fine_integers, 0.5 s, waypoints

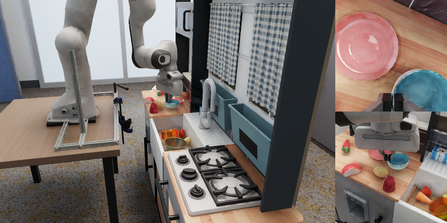R 411 46 40, -2 -10 -99, 35 -93 9, 3. Camera 166 -1171 494, 18 90 -39, 98 -20 -1
41087,4584,4023,29951,5361,-596,331

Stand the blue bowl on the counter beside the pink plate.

40836,4787,2654,30348,5312,66,0
